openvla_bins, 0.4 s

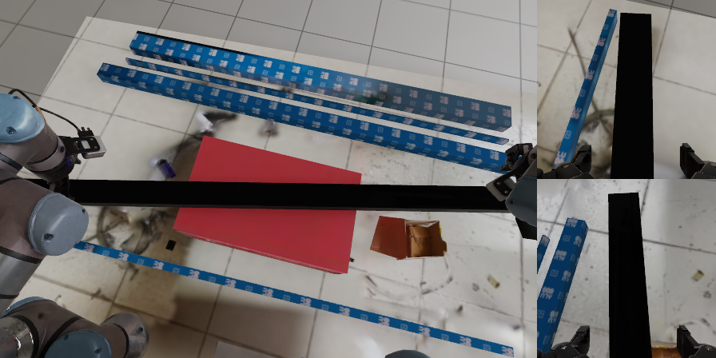R 578 22 685, 29 32 90, -7 95 -31, 88. L -476 4 692, -29 31 91, -2 -95 31, 88. Camera 938, 0 -33 -94

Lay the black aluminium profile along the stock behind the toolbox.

128 128 128 127 127 128 255 128 128 128 128 129 129 255
